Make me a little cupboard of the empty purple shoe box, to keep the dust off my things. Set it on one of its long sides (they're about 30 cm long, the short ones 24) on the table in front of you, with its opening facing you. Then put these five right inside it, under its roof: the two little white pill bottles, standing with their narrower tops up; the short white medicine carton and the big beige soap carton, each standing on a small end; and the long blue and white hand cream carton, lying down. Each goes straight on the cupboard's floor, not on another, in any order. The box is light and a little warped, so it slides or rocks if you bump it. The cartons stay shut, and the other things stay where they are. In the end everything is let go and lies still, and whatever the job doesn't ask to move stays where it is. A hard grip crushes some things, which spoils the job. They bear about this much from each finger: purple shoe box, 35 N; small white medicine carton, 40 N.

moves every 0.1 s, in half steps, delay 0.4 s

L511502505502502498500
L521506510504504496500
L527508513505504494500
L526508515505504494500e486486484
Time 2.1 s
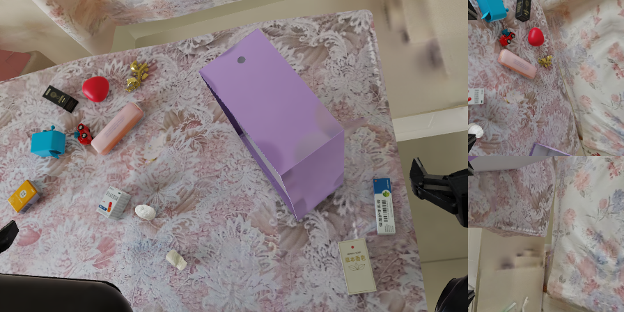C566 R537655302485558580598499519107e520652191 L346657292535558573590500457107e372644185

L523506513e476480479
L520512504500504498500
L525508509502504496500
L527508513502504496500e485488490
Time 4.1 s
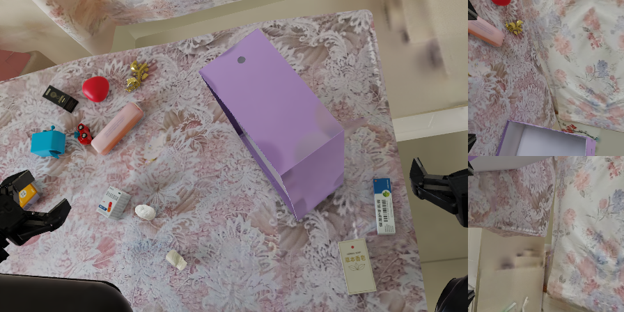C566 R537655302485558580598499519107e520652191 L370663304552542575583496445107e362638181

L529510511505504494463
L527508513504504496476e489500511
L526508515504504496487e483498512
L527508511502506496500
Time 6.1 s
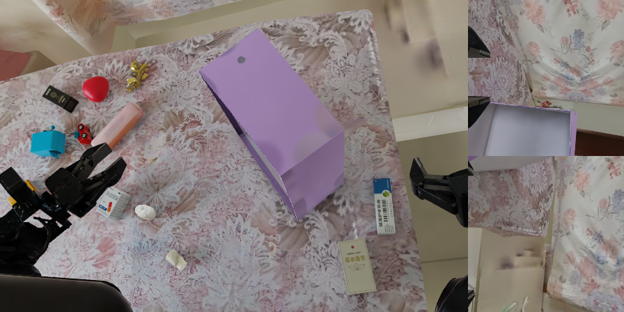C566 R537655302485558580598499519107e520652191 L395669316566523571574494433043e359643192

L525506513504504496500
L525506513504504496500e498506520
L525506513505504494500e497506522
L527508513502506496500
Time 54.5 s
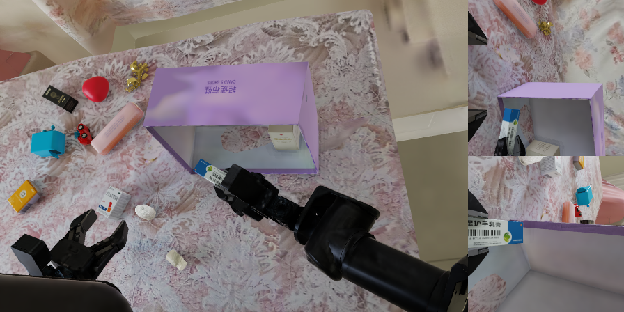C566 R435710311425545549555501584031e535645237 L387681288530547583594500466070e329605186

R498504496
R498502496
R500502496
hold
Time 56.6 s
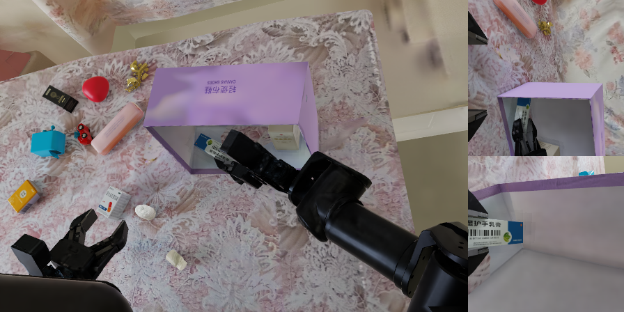C566 R434714328425546547553500585031e525645247 L387681288530547583594500466070e329605186

R499500510
R499502508
R499504508
R499504508
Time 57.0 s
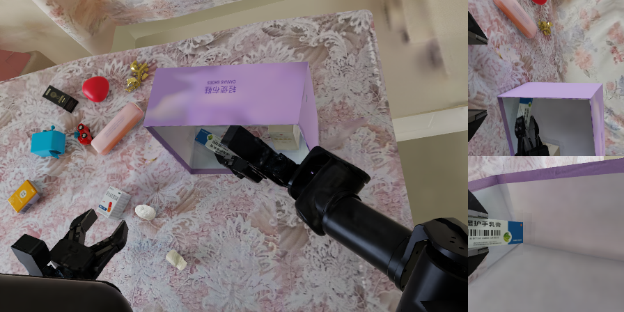C566 R434714331425546547553500585031e523644249 L387681288530547583594500466070e329605186

R499500506
R500496504
R500496504500500502514
R500496504500500502510
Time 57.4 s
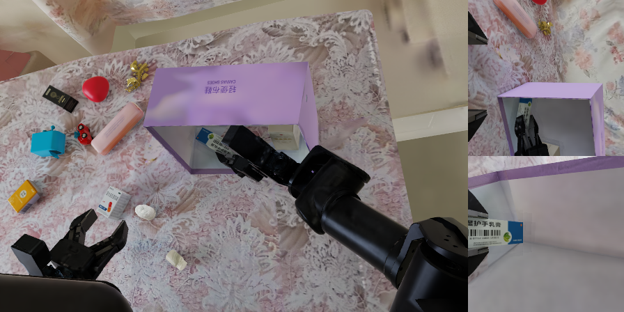C566 R434715332425546547553500585031e521644249 L387681288530547583594500466070e329605186

R500496504502502502507
hold
hold
hold
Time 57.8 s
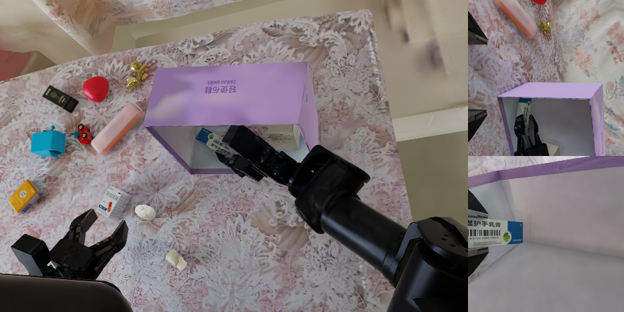C566 R434716332425546547553500585036e521644250 L387681288530547583594500466070e329605186

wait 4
R509494495502500502500 L498502502496500502500
R517486490504500504500 L495504506492500503500
R524486487503500506500 L495502507493502505500
R524486485503500506500 L497500508493502505500
R519490488503500506500 L497502506494502503500
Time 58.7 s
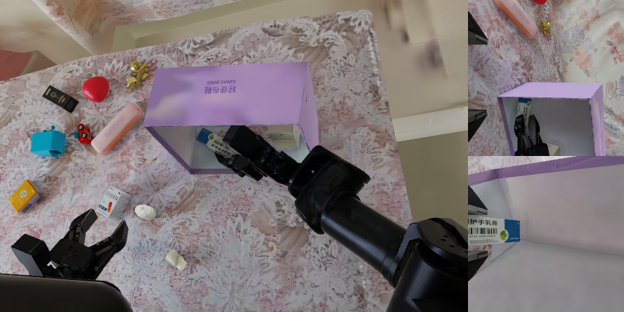C566 R434715332424545548554500584040e521645249 L387681288530548583594499466070e329605187

R518490486 L497500510492502503500
R516490480502500504500 L495506509487502505500
R517488476504500504500 L494502513489502507500
R517490476504500504500 L494502513489502507500
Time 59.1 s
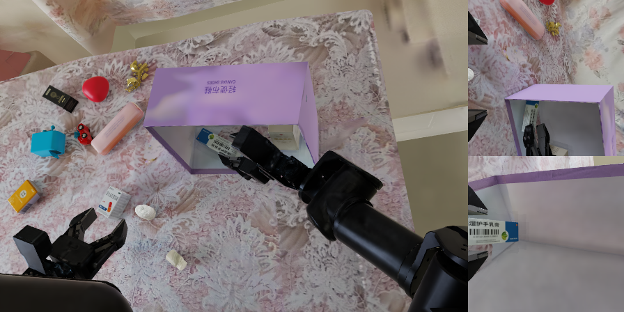C566 R437712330422540549553500585040e526645246 L386682289529553579594500466070e327604189

R517488478504500504500 L494500513489502507500
R513492475 L494500513491502507500
R507494473 L496498514491502505500
R502494468 L497500512492502503500
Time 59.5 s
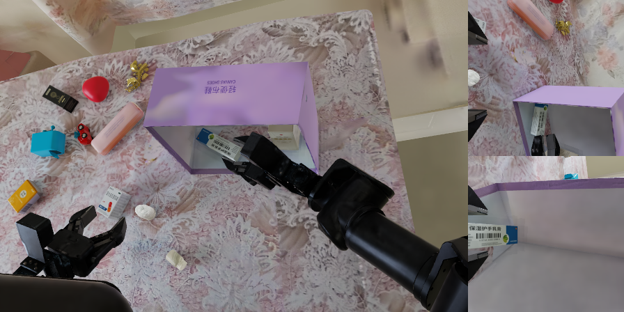C566 R440709326421536550553500585040e530645243 L384684290527562574594500465070e325603193

R502496466 L497500512493502505500
R502498466 L497502510493502505500
R502498466 L497500512494502503500
R502498466498502500500 L495500511493502505500
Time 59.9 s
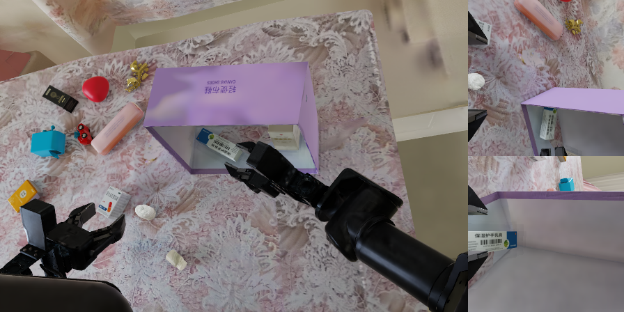C566 R442706322421533551554500584040e535644239 L383685292526569568593500464070e323603198

R501498470e513502475 L495502511493502505500
R507498471498502498500 L495502511493502505500e498506518
R515494476498506500500 L493502511493500505500e498506518
R519492476498506500500 L495502511494500503500
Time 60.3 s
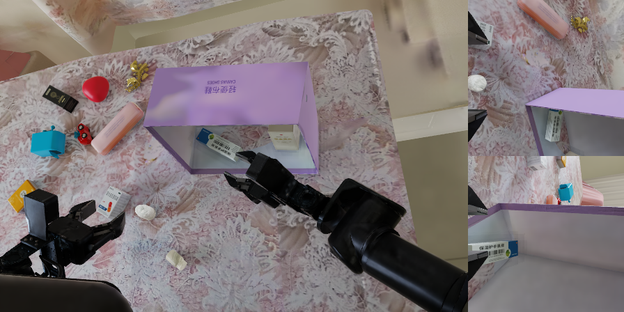C566 R442705316421533551554500584040e539644236 L383686293524573563593501463070e321603203

R519494474498506498500 L493506509491502505500
R519492476498508498500 L493506509491502505500
R519492476498508500500 L493504509491500505500
R519492474498506500500 L493506509491500505500
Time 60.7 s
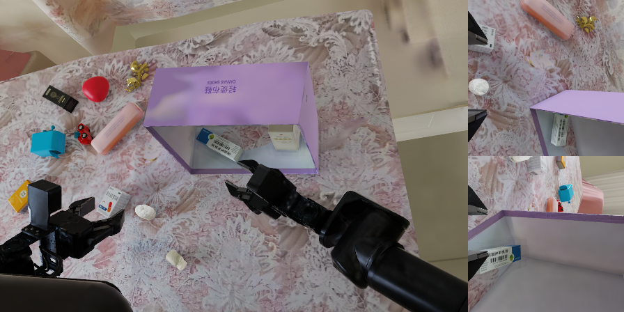C566 R444703311422534553556500583040e542643231 L382687294523578559593501463070e320603207

R514496482 L495504507493502505500
R518496486498506498500 L495504507493502505500
R523492489498512498500 L495504507491502505500
R526492485498512500500 L493506509491500505500
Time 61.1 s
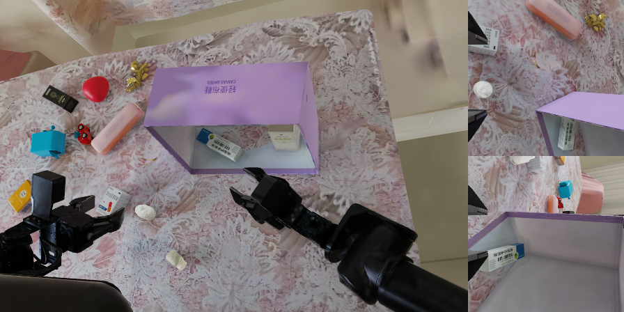C566 R447701306425535557561500579040e546642227 L381688295521582553593501462070e319602213

R526494485498510500500 L493506511493500505500
R528492487498510500500 L493506509491502505500
R528490487498510500500 L493504509491502505500
R528492487498510498500e513492471 L491504511491502507500
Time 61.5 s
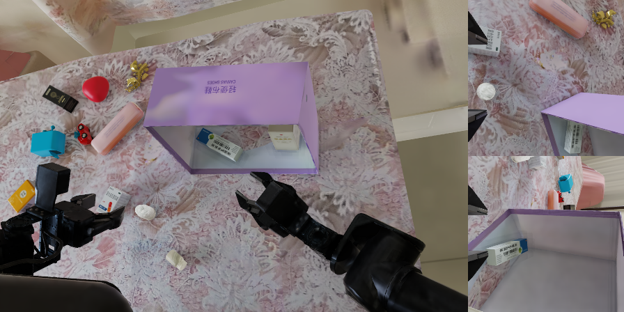C566 R451700304429536561565500576040e550640224 L380689296519586548592501461070e318600220

R517496490498506498500e507496477 L493502509495500506500
R517496490498508500530 L492500513498500504500e506518505
R523494489498510500530 L495504507494500503500
R528492487498508500520 L497504510492500503500
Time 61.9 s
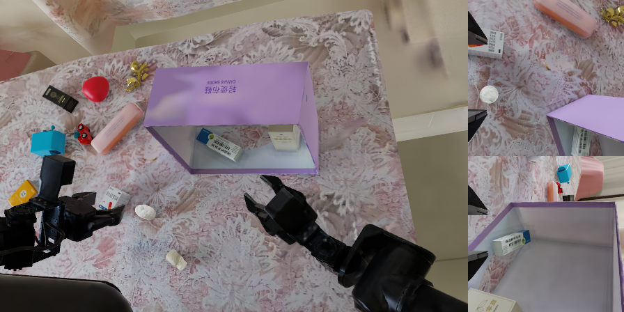C566 R457698302434536566571501571040e553638220 L379691297516590541592501461070e318598228

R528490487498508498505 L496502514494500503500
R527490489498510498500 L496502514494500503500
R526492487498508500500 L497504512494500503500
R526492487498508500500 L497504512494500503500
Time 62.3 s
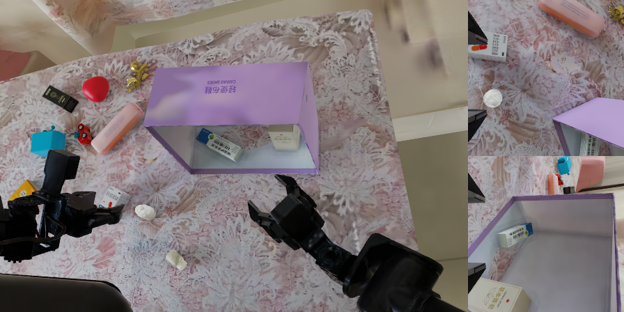C566 R461696300438537569575501566067e555636216 L378692297514592536592502460070e319601230

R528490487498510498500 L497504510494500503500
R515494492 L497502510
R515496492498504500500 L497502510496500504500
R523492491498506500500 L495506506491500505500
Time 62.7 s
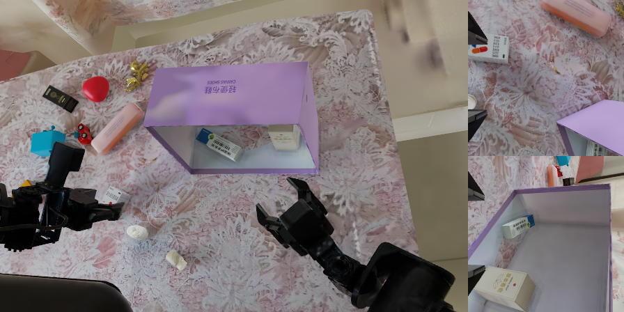C566 R466694298443538573579501561069e559633214 L377693299511594531591502459070e321607232

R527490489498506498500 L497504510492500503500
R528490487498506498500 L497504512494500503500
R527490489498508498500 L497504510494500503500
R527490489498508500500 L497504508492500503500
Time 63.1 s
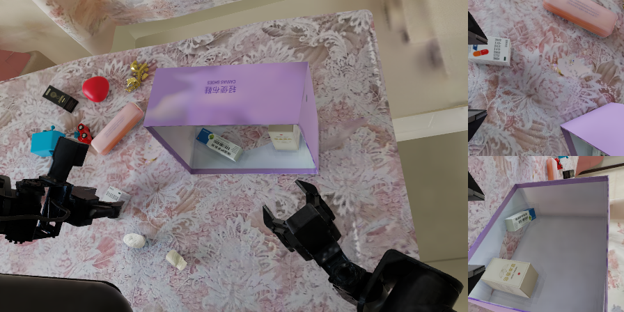C566 R470692296447539575582501557069e561631212 L377694300509596526591503459070e323611234

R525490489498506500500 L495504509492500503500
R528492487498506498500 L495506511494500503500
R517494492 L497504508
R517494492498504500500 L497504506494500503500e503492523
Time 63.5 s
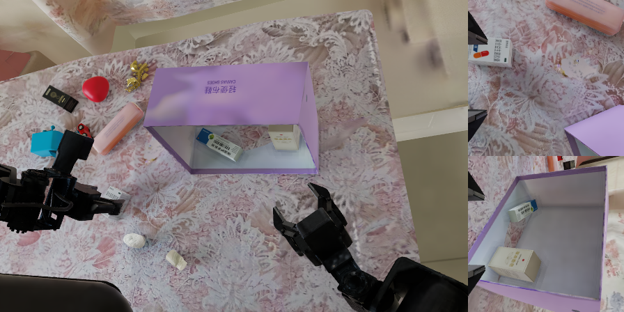C566 R475690294451540577585501553069e564627210 L376695301507598520591503458070e326615238

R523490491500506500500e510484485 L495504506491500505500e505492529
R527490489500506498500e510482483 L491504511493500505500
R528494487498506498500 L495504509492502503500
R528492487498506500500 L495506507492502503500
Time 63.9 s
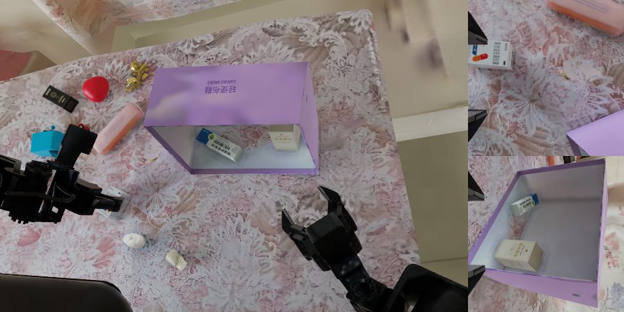C566 R480689293454541579587501550069e567623208 L375696302505599516591502458070e328618241

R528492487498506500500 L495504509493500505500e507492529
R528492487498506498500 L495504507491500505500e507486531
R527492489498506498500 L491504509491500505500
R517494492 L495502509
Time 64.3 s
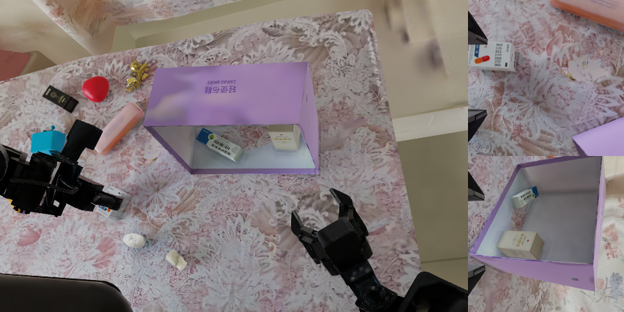C566 R485687291458542581589501546069e569620206 L374697303502600509590502457070e330618247

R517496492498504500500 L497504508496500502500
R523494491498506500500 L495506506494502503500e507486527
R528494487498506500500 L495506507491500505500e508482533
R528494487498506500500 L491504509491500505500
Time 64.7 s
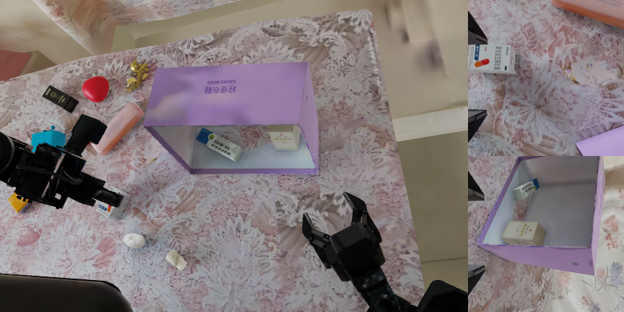C566 R490685289462543582591500542069e571615205 L373698304499600504590502457070e332617252

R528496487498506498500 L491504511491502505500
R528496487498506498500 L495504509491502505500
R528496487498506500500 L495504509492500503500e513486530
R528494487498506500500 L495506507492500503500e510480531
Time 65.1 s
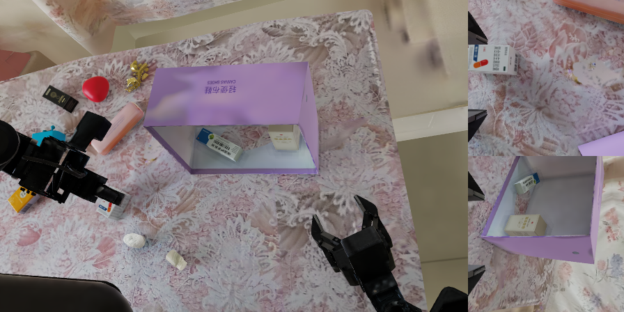C566 R495684287465543583592501538069e573611205 L373700304497600498590502456070e333616257

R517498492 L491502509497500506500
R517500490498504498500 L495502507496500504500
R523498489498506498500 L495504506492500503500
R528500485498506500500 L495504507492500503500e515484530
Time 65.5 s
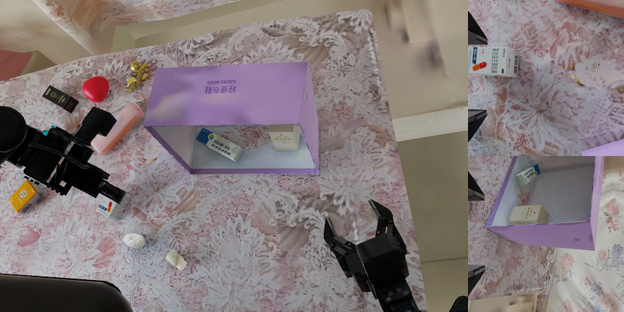C566 R500682285469544584594501534069e575607205 L372701306495600492589501455070e337615262

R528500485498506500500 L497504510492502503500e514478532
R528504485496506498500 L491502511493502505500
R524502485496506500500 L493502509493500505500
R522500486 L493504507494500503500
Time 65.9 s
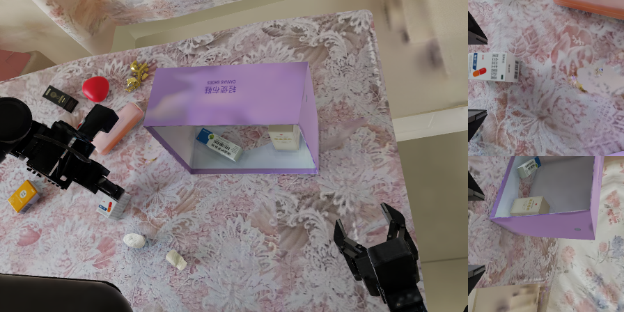C566 R504682284473544585595500530069e576604205 L371702307493599487589501455070e339614266

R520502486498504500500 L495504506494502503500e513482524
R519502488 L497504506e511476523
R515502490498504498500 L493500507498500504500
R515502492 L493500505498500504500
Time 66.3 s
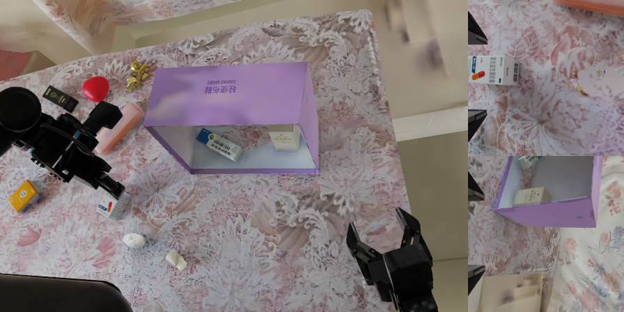C566 R510681282476545586596500526069e577600205 L370703308490598482589501454070e343612271

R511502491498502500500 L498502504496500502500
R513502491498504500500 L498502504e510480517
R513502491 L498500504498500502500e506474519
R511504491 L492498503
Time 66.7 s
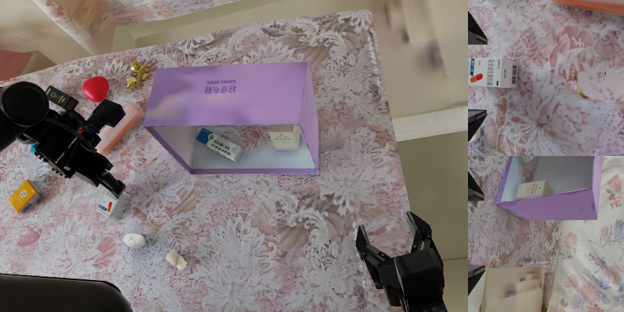C566 R513681280479546586597500524069e578598205 L370703309488597479589501454070e345609275

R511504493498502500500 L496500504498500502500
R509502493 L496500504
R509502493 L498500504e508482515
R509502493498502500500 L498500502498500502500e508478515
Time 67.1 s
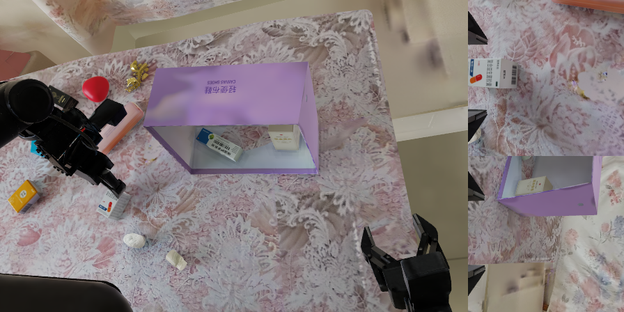C566 R515681279481546587598500522069e578596206 L369704309487596477589500454070e347607277

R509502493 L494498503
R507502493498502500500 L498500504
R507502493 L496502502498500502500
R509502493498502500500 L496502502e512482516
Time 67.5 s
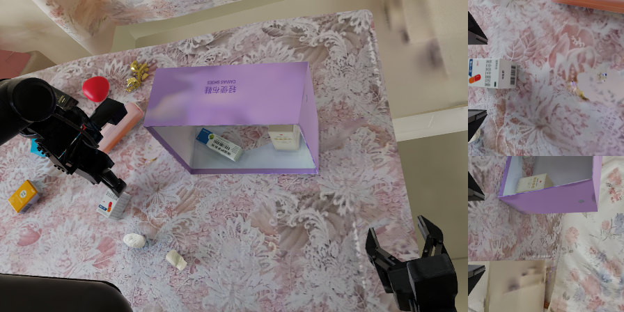C566 R517681279481546587598500521069e578595206 L369704309487596475589500454070e348605279

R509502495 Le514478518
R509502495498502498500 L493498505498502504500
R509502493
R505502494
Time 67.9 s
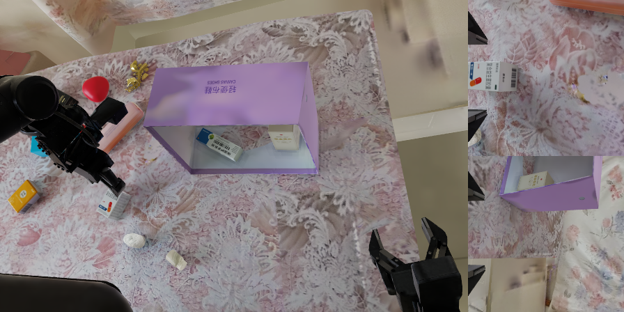C566 R518681278482546587598501520069e578595206 L369704310487596474589500454070e349604280

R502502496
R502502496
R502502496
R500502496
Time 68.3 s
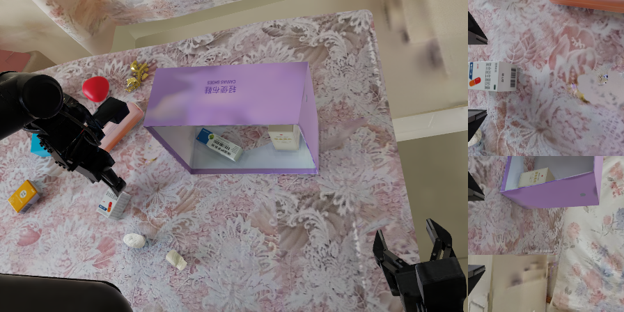C566 R520680277484547587598500519069e579594206 L369704310486595473588500453070e351602283

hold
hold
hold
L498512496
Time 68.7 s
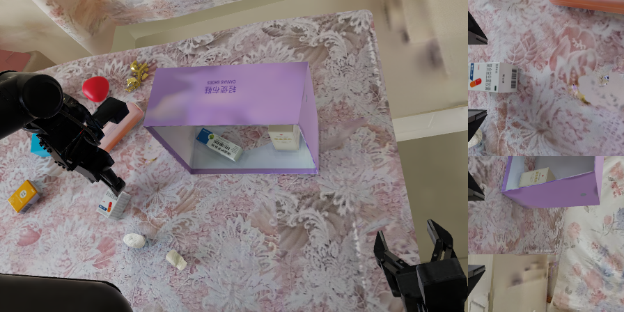C566 R520681277484547587598500519069e579593206 L368704310485595473588500453070e351601283

L497522494
L495526487498502500500
L495524489
L497516492
L497514492e504492504
L497516494e505492507
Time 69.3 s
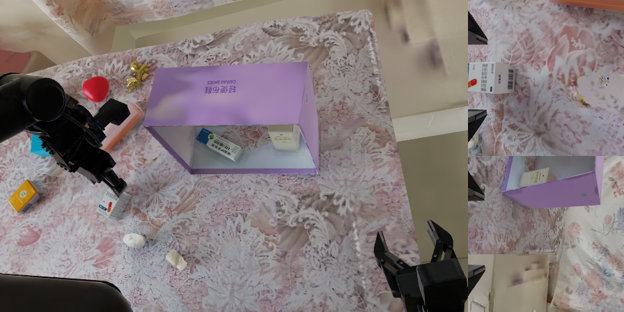C566 R520681277484547587598500519069e579593206 L368707310485595473588500453070e351602283

L494514495
L496512496
L497512494
L497514492
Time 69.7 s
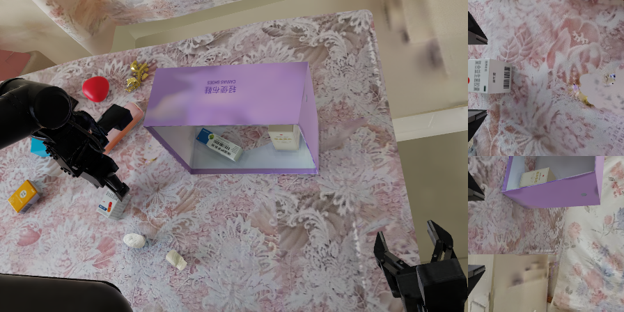C566 R520681277484547587598500518069e579593206 L368711308486595473588500453070e352603283

L497512494
L499512494
L498508496
L498508496
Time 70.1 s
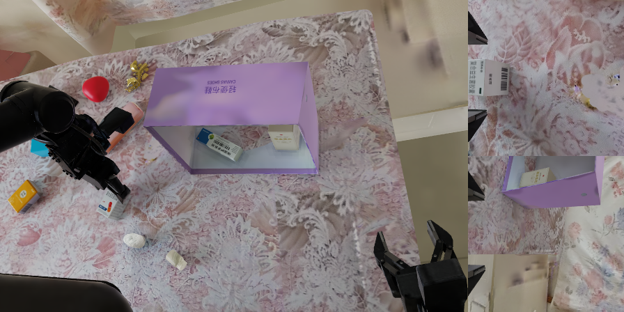C566 R520681277484547587598500519069e579593206 L367713308485595473588500453070e353603283

L498508496
L499508494e504496504
L498508496e504494504
L496506498
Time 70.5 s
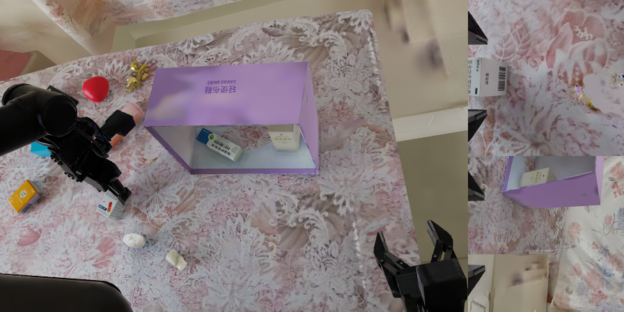C566 R520681277484547587598500519069e579593206 L367715307485595473588500453070e353604283

L498508498
L496508496
L499510494
L498510496
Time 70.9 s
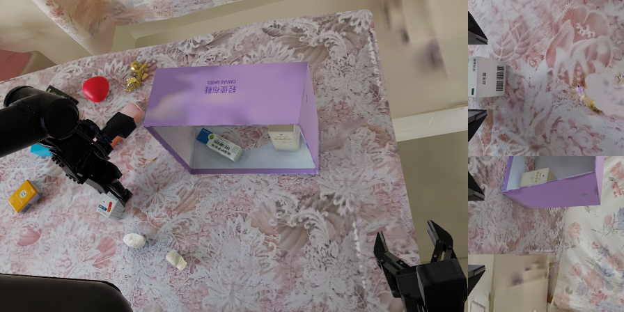C566 R520681277484547587598500519069e579593206 L367716307485595473588500453070e354604284

L498508496
L498506496
L498504496
hold
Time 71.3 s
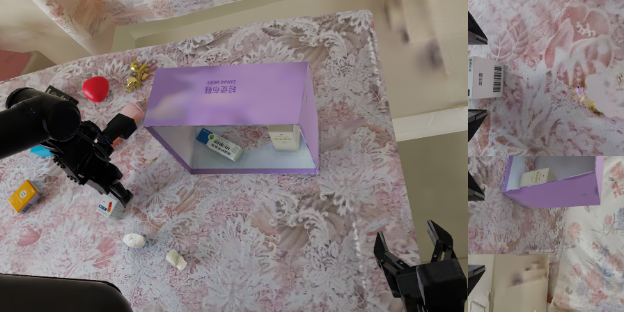C566 R520681277484547587598500519069e579593206 L366718306485595473588500453070e354605284

hold
hold
L500500498500502500460
L500500498500502500460
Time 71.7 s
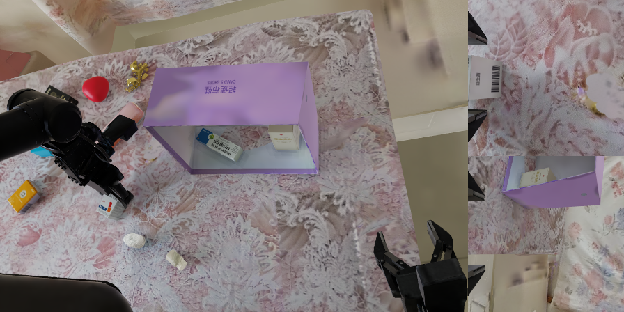C566 R520681277484547587598500519069e579593206 L366718306485595473588500453070e354605283

L500500498500500500460
L498500500500500500460
L498500500500500500461
L500500500500500500461
hold
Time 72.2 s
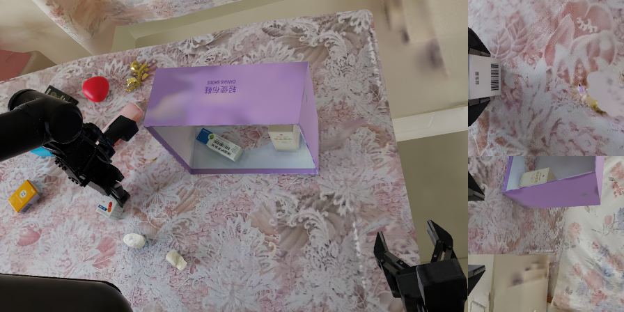C566 R520681277484547587598500519069e579593206 L366719306485595473588500452041e354605283

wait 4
L502474500
L506446501504500498490
L519446508515498494490
L531458508521496488490
L534478504521496488490
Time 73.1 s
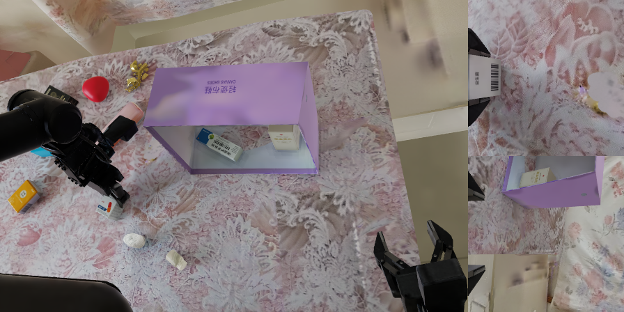C566 R520681277484547587598500519069e579593206 L366718305485595473588500452040e353604283

L532488504521496490490
L534494500519498490490
L527498497513498491490
L524498499515498492490
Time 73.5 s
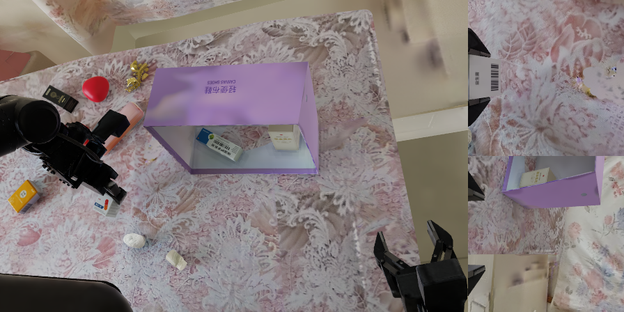C566 R520681277484547587598500519069e579593206 L370709306489598483589502454040e344599278

L526496501519496492490
L530496497519496490490
L524496499515498492490
L525496497515498494490
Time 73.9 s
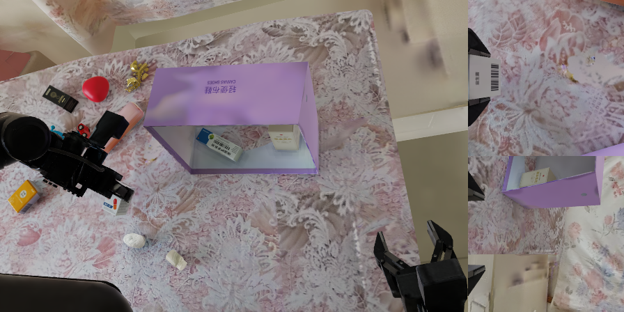C566 R520681277484547587598500519069e579593206 L376708307496600496590502456040e338598273

L528496501517498494490
L530496497517498492490
L528496499517496492490e485514474
L529496495515496494490e489516477
